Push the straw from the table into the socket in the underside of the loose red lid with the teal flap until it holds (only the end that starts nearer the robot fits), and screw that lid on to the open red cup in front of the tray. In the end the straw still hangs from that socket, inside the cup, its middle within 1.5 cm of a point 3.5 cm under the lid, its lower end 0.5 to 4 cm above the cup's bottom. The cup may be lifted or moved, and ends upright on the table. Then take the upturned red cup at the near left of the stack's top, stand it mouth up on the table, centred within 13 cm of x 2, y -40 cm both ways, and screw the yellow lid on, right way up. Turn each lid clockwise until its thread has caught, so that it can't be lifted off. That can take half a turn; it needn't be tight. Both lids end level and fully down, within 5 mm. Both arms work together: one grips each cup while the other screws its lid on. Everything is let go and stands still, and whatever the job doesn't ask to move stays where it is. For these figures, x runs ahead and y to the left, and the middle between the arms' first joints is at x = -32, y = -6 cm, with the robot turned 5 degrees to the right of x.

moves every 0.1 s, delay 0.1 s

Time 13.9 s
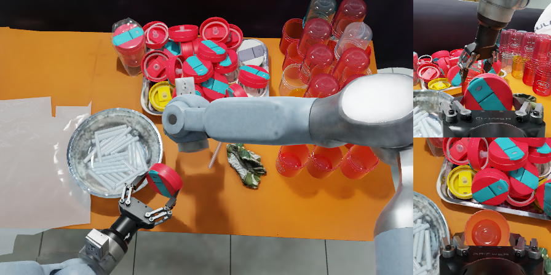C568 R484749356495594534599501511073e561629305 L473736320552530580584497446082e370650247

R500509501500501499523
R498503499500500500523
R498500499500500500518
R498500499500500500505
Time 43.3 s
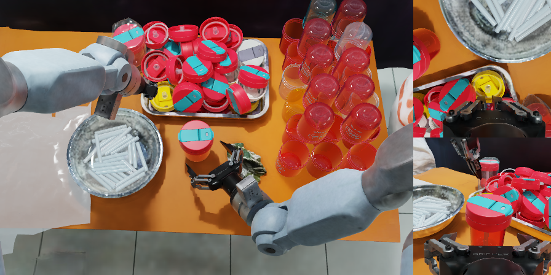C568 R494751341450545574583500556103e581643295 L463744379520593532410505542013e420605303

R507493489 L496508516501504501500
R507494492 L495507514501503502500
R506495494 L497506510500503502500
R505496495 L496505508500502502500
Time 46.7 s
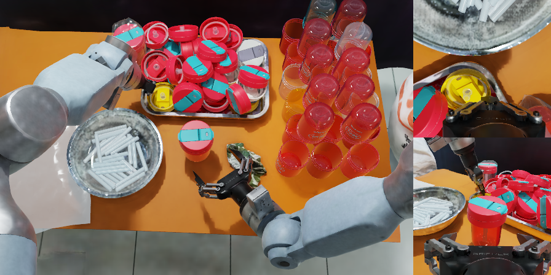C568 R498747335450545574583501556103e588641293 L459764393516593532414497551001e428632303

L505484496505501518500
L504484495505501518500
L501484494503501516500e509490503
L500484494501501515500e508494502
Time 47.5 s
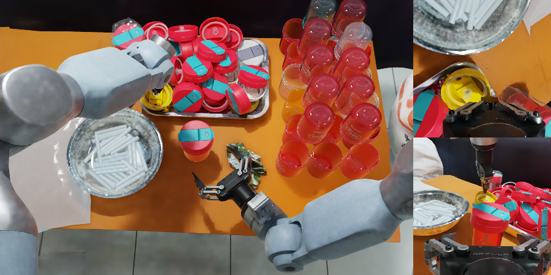C568 R497744335447538575580493560103e587642293 L457753391485592537421466551001e432622306

R496497497510494497500 L479479494497499489500
R497497498509495497500 L496478489500501489500
R495494498512493497500 L510475481501503486500
R496497497511494497500 L508475481500503488500
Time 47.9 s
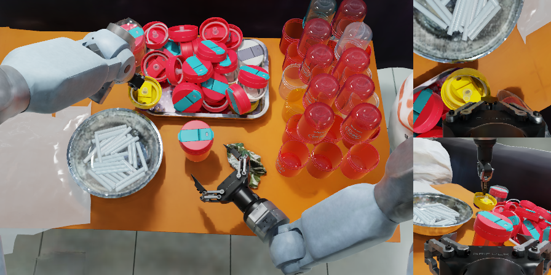C568 R495741333440526576572477565103e584645293 L450743386503594534416484552001e415611302

R497497498511495497500 L512474481501503488500
R494495497512493497500 L515472479502503486500
R495496497511493497500 L511474480501503487500
R497496498511494497500 L512474480501503487500
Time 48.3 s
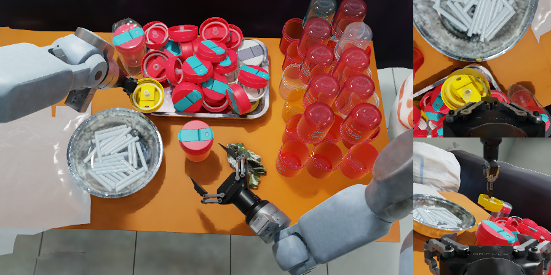C568 R494738332435516574565463566103e580646294 L453733378521592534417498555001e402603295

R496495497512493497500 L514471479501503486500
R496496497511494497500 L511473480501502488500
R498495496511494496500 L513474480502503487500
R497492494512492496500e495501501 L515473478502504486500
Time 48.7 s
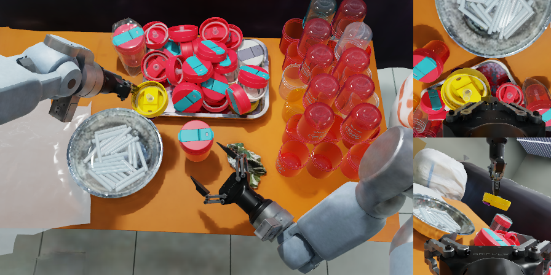C568 R493736331429507570558449564103e575647296 L458723370538586535420512558001e390599287

R500493496511494497500 L511477481501502488500
R501492497512494497500 L513477480501502487500
R500490494514492497500 L516476476502503484500
R501493495511494497500 L511482481502503488500e480508479
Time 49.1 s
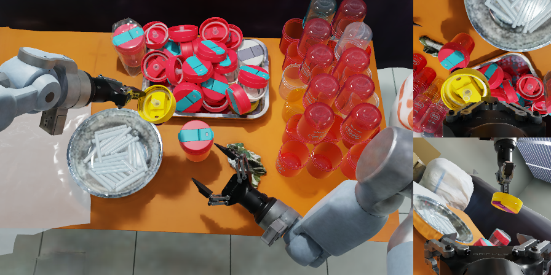C568 R493732329422498563549436559103e575647296 L464714362555576534426526562001e381599278

R503492495511494497500 L513485480501503488500
R504487492514492497500 L519482476501503484500
R506491497510495497500 L512489480501502488500
R507490496511495498500 L513492479501502488500
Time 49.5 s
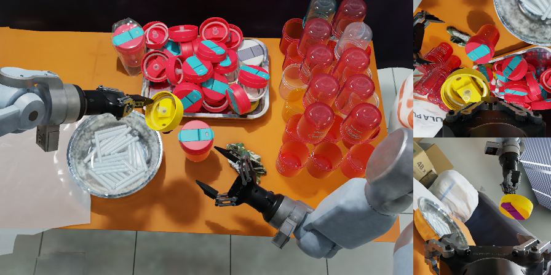C568 R494728326416492554540425552103e578647295 L469707353570563533434538565001e374603271

R507485491515492497500 L519489475501503484500
R509490497510496497500 L513495480500502489500
R508488496510496498500e519495493 L514498480501502489500
R509483489514492497500e523492491 L520493476502504484500e495523494
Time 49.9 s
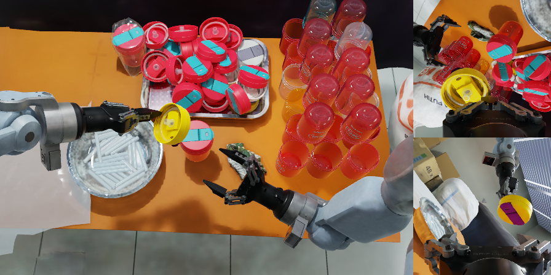C568 R497723323411487544533415542103e585645293 L475703345581549532444548568001e371607267

R510489495510496497500 L513500479500503489500e496519495
R509488496510496497500 L513503482500502489500
R509483489514492497500e521489491 L519500479502502484500
R510487494510495498500e523493488 L513506480500502489500
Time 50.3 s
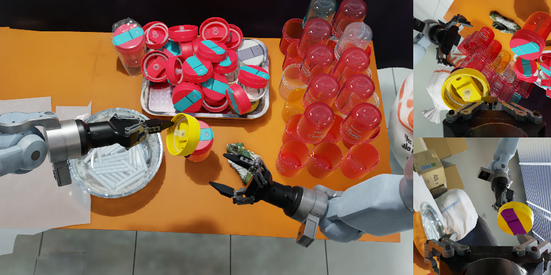C568 R500718318407484533526408530103e591642291 L482701337590532529458556572001e370614266

R511488497510496497500 L514508480500502490500
R510484488514492497500 L520503479502503485500
R511487494511495498500e516490492 L516507479500503489500
R509489494510496497500e518491490 L513508483500502490500
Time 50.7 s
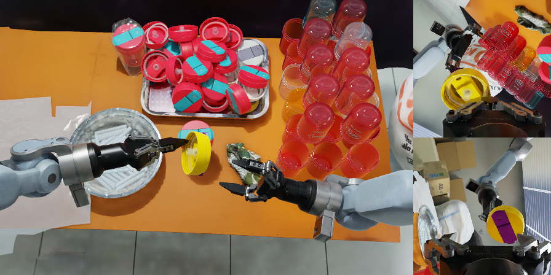C568 R505712315404483522520403515103e598637288 L489703328596515525471561574001e373624269

R509487492510495497500 L515502485501501488500e507531500
R509486494510494498500 L515508480500502489500e507534498
R505492497506497499500 L507505490500501493500
R505495497505498498500e512496491 L506503493501501495500
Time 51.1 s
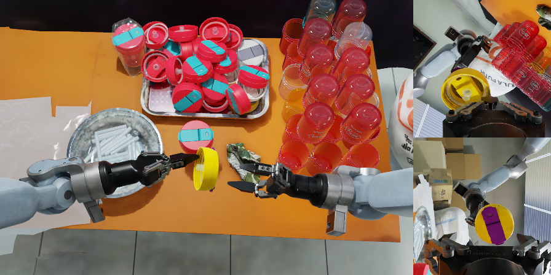C568 R508707312402484513517401504103e603633286 L494704321597500522483564575001e376634270

R505494495505497498500e514496490 L507501493501501494500
R504492498505498499500 L508503491500501494500
R502494498504498499500 L506503493501500496500e502519492
R502496498504498499500 L505501495501500496500e500517490
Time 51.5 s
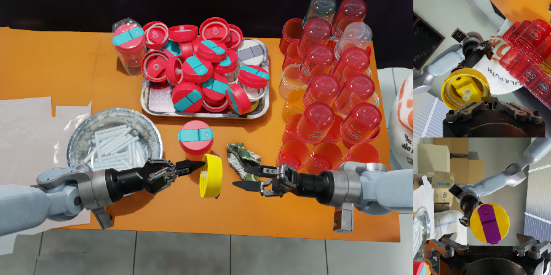C568 R510705310401485508514401498103e607631283 L497705318598493521489565576001e378640270

R502497498503498499500 L503501497500500496500
R502497498503498499500e507500494 L503502497
R503497498e508500492 L504501497500500497500
R502497499502500500500 L504500496500500497500e501514493
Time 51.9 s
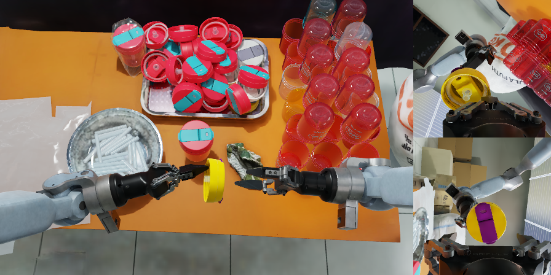C568 R511703309401486505513401493103e608629282 L499705316597488520492565576001e378645268

R500499497 L503501497500501498500e500513491
R500499499
hold
hold
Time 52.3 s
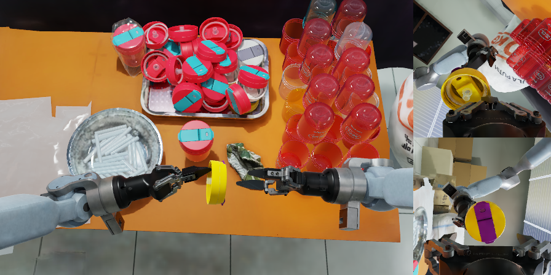C568 R512703309401486505513401492103e609629281 L500705315597486520494565576001e379648266

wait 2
R485500496500500498500
R471499492
R474495492500500499500
R477496495 Le498505493
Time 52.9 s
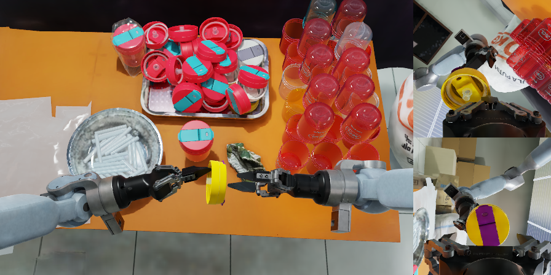C568 R505703307401489505511401492103e609628282 L500705315597486520494565576001e379648266

R477496498 Le498506492
R483497498500500500492
R493498499500500501492
R499500500500500500484
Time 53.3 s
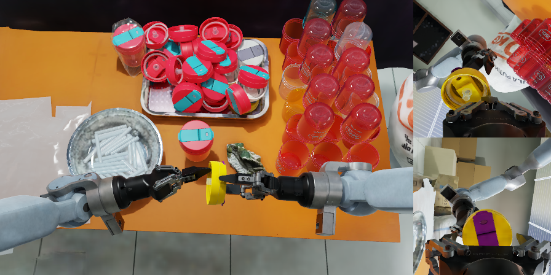C568 R498702306401489505510401491099e607628283 L500705315597486519494565576001e378649264

R500500500500500500484
R500500500500500500484
R500500500500500500484
R500501500500500500484
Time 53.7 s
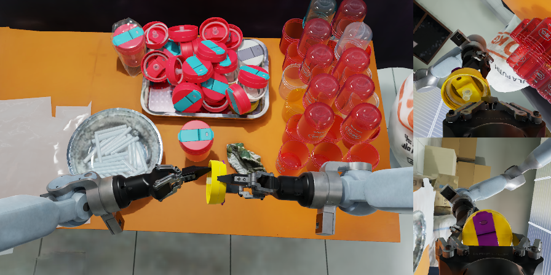C568 R498702306401489505510401491082e607628283 L500705315597486520494565576001e378649264

R500500500500500500492
R500500500500500500492
R500500500500500500492 L500501499500500500524
L500501499500500500524
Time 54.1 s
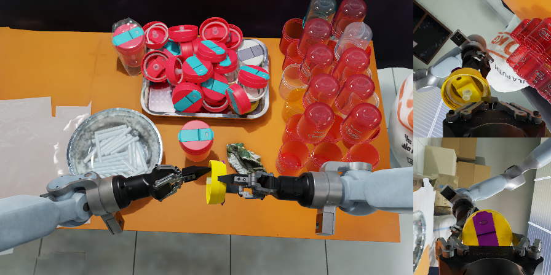C568 R498702306401489505510401491082e607628283 L500705315597486519494565576003e378650264

L500500500500500500519
L500500500501500500506
hold
hold
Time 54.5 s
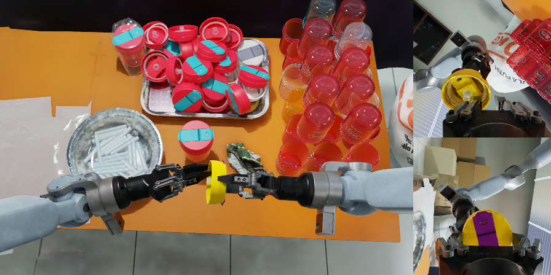C568 R498702306401489505510401491082e607628283 L500706315597486519494565576024e378650264

hold
R515501499501499498490 L492498500500499500540
R530501498502498496490 L485498499501499501540
R538501501503498495490 L482497499502499501540
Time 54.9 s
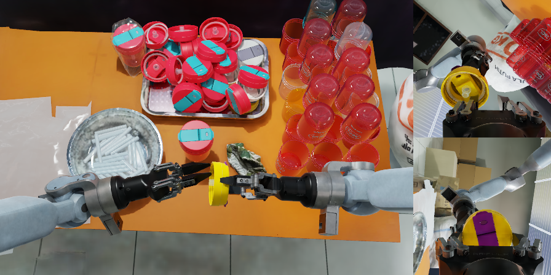C568 R502702305400491504509401491082e608627282 L498706315597486520493564576044e377649263

R536499501505496494490 L505493501503498502539
R535498500506495492490 L526489504505496503527e500505496
R536496502507495490490 L538484502505497502515e503509497
R522497502504497494490e514487485 L523488501503498500500
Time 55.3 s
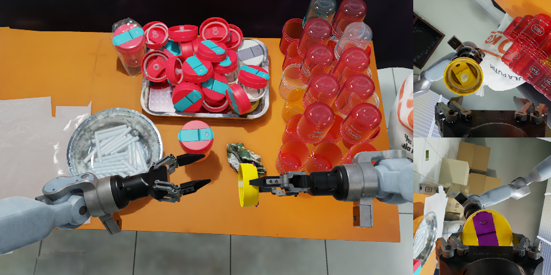C568 R516702304400501497500401484082e614619278 L501704316597490524487560579090e376648261

R521497502504497494490e514490484 L523489500503498501500
R527498499505496492490 L528490504504497503500
R534496502506495491490 L537484502505498502500e508511503
R521497502504497494490 L523489500503499501500e504512496
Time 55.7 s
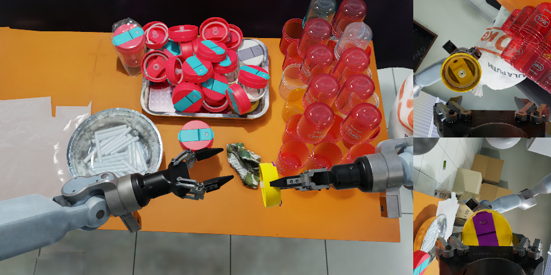C568 R526701304401511491491403477082e619613272 L512700318596492527482555582092e378650263

R522497502504497494490e510491485 L523490501503498501500
R528499498505495492490e512489482 L529491503504496503500
R533497503507496491490 L538484502505497502500
R520496503505498495490 L523488500503499501500e507512499
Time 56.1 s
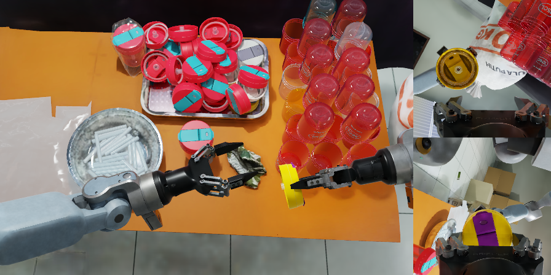C568 R537700303404523485483406470082e622608267 L522697319595494531476550584092e381654264

R521497502504497494490 L523491502504498502500e509516497
R529500499505494491490 L528494506505495503500
R531498503507495491490 L534489502505497502500
R532499502507495490490e507489484 L531495505505497503500
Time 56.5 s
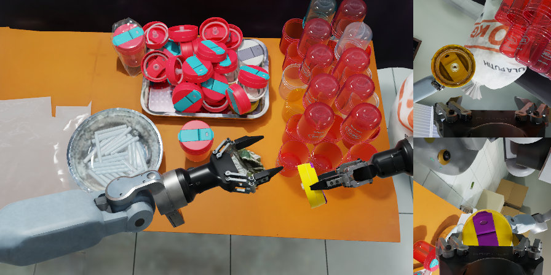C568 R547700303408534481475411462082e624603263 L533694321594495535471543585092e386659265

R536500500508493488490 L530502510507495505500e522519506
R526499503506495491490 L522503506505497504500e517518500
R526500503507495491490 L517511510505496503500
R533504500508493488490 L517520517508493505500
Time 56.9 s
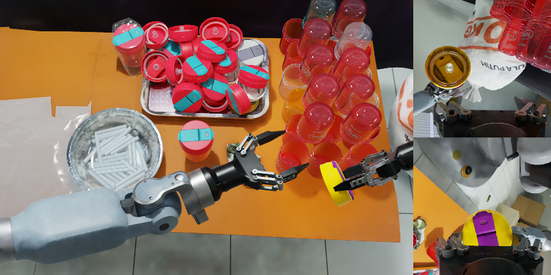C568 R559700303416549477467419451082e626598259 L544694324592497539464534587092e393665268

R523501503506496492490 L513515510505495504500
R519501503505496493490 L507521509504496504500
R525505500506494491490 L504529515507495505500e516518493
R523503502507495491490 L505530513506496505500e516520491
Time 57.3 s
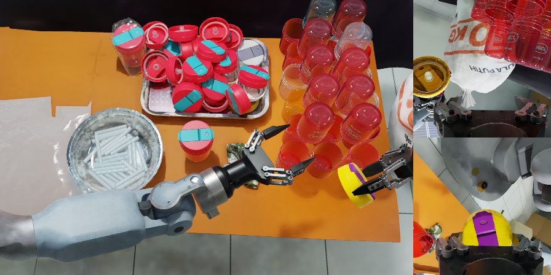C568 R569702303425562475461429441082e626594256 L548701329589499545456522587092e400670269

R520503502506496492490 L500531516505495505500
R520503500506495492490e498488496 L499532518506494505500
R520504501506495491490e497487497 L499533516506494504500
R514502500504496494490 L500525509503497503500e512515490
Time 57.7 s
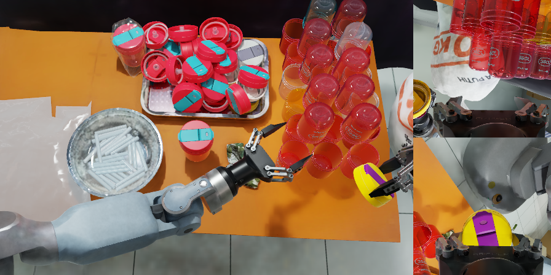C568 R578703304436573476457440433082e627590253 L549713335586500552449511585092e406676267

R510501500503497496490 L499521508502497503500e510514488
R511503500503497495490 L498518510503496503500
R510502501503497495490 L500517508503497502500
R508501500502498497490 L500514507502498502500
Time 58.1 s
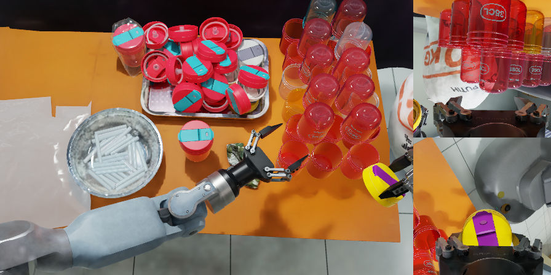C568 R583704304442578476456446428082e626588252 L549721338583501555445505583092e411681264

R507501500502498497490 L500512505502498502500e508509491
R506502500502498498490e497493502 L500509504e507510489
R504501500501499498490e496492503 L499509503501499501500
R505501500501499498490 L499507504
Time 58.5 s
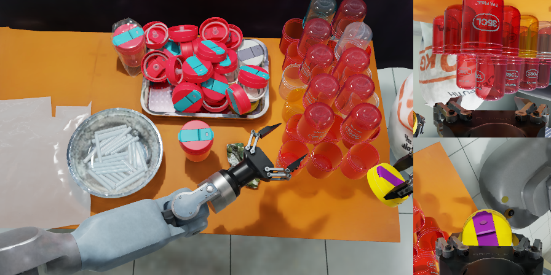C568 R586704304446581477457449425082e626586252 L549725340582501557443502582092e414684262

R504500500 L500506503501499501500
R504501500501499498490 L500506503e506507492
R504501500 L500505502501499501500e506508490
L499504502
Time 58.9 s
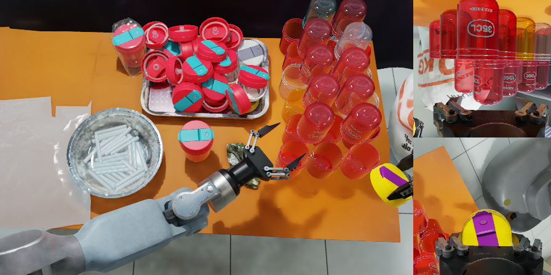C568 R587705304448582477456451424082e625585252 L549727341582501557443500582092e415685261

hold
hold
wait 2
L512504509
L524507518
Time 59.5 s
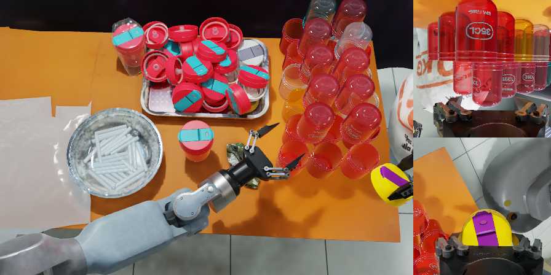C568 R587705304448582477456452424082e625585252 L549728341582501558442499582092e416686259

L519503515
L516503517
L521507519e532505504
L526504519e536505504
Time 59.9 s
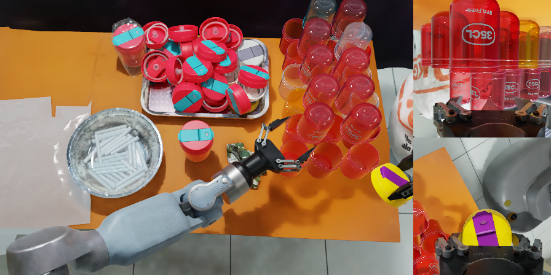C568 R587705304448582477456452424082e625585252 L558731348582502558442499582092e427687263

L519506519
Re497495503 L508506511500499500492
Re497495503 L501500506500499500492
L499500502500500500484
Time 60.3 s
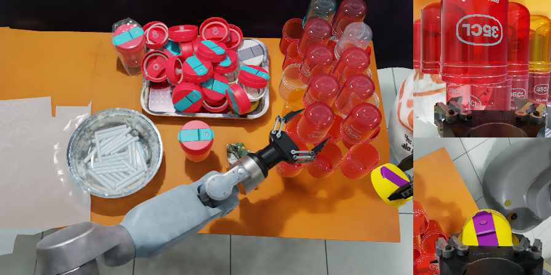C568 R588705304448583477456452424082e625584252 L565732353581501558442500581088e437688264

L499499501500500500484
L499499501501500500484
L500498501501500499484
L500499501500500500484
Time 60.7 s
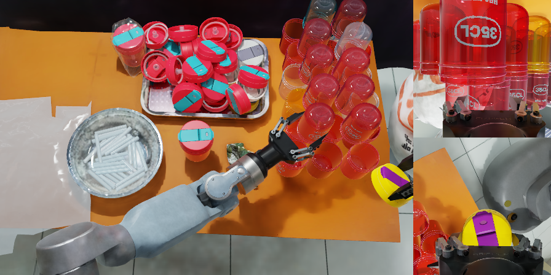C568 R588705304448583477456452424082e625584253 L565732353581501558442499581072e437688264

L500499500500500500492
L500499500500500500492
L489493493500500500492
L478486485
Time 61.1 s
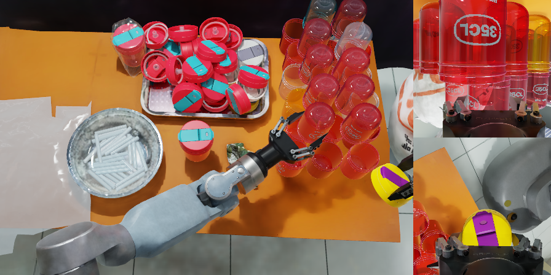C568 R588705304448583477456452424082e624584253 L564731353581501558442500581072e436688264

L480486483
L484490476499502498490
L481494472499503498490
L477500472498503499490
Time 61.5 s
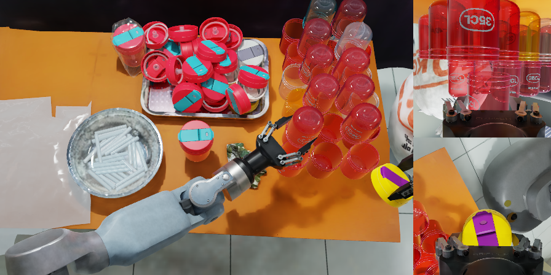C568 R588705304448583477456452424082e624584253 L555727347582501558442500582072e424688260

L484498468496505498490e474501480
L490496463494507496490e477502479
Re497495503 L491498465493507495490
Re496494504 L490499466493507496490
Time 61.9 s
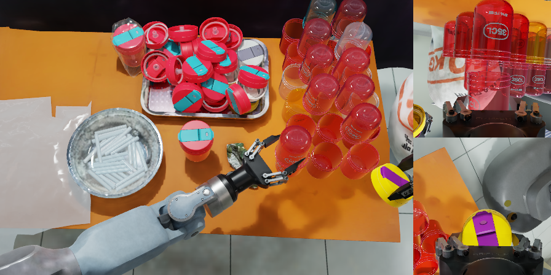C568 R587705304448582477456452424082e624583253 L549727334586501551449507586072e413688254

L491498464493508496490
L492498462493509496490
L496500476475505488490e493504480
L500500491458501480490e503510478
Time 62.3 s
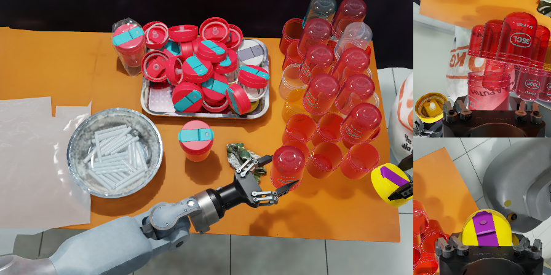C568 R588705304448583477456452424082e624582254 L545727321591502542459524588072e406686249

L501497498452500477490
L501499499452500477490
L500499500453500478490
L501500498452500478490
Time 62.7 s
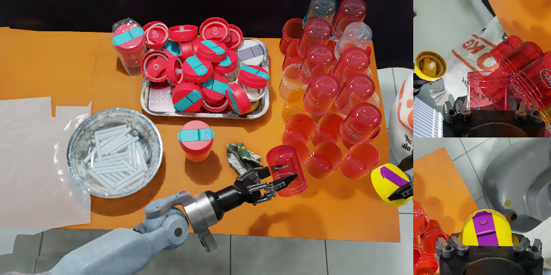C568 R588705304448582477456452424082e623582254 L544727321591501541478585548072e407690242

L500499499452500478490
Re496495503 L500500498452500478490
Re496495504 L501499498453500477490
L501499499453500477490e513509479
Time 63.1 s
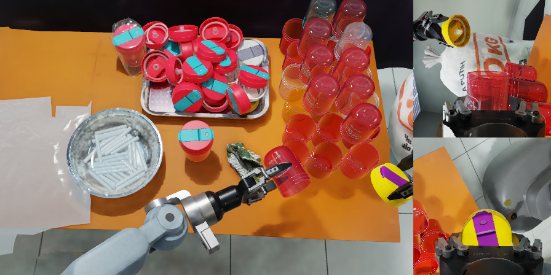C568 R587705304448582477456452424082e623581255 L544727321591500541509597479072e410693236

R488509502504496494490 L500500499452500478490e513508480
R476518504508492488490 L499499499452500478490
R465518501509490487490 L500498498453500478490
R465518500508490488490 L501497498453500478490
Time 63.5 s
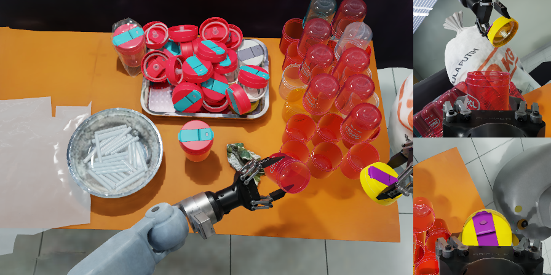C568 R583710307460590482456464418082e620579257 L544728321591500541535553422072e415695230

R470515498506491490490 L507511493471499486490
R475514498505493491490 L514523488489498494490
R479514498505494491490 L517534483493498497490
R484509497502496495490 L510524488495498498490
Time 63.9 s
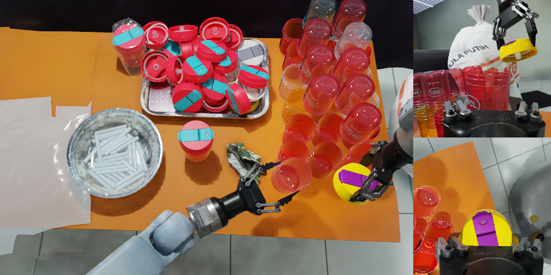C568 R573716308477597488460480410082e615575263 L548733318590499543543515411072e420697227

R484509496502496495490 L510523489495498498490
R485512501505495492490 L513525488494498497490
R477513498505493492490 L517532484493498497490
R485509496502496496490e481495519 L510523489495498498490
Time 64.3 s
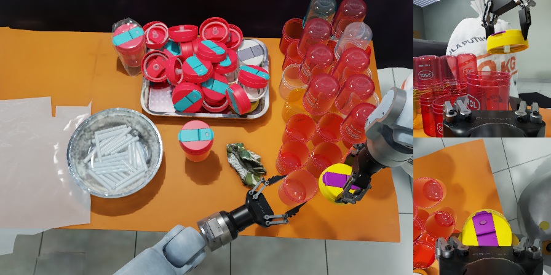C568 R567720309488599494465490407082e610575269 L553742314589499546546507411072e427699225

R482513496502496494490e474497526 L507522492496499498490
R482518501505495490490 L506521494497499498490e511501506
R479516496503494493490 L506520494e508501508
R486516494501497498490e476502521 L503512496
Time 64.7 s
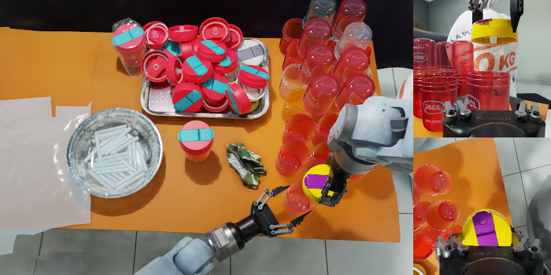C568 R559725310498600500471499404082e601575278 L556751311588499547547501412072e433700225

R491516497e477502519 L501506499
R495516496 L501504500
R497513498499500499490 L501503500
R496511499 L501502500
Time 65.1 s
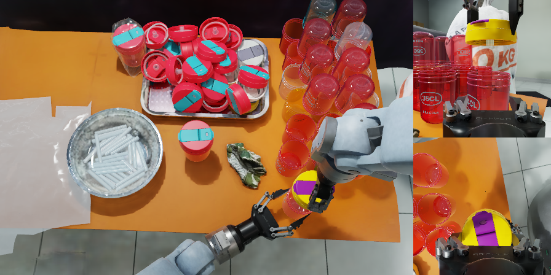C568 R556730309499600500472500404082e595576285 L556754310588500547547501412072e434700227

R496508500e485501511 L501501500e497499508
R497507499e484499510 L501501499e496499509
R500507500 L501501498
R500507500500500499490 L500502499
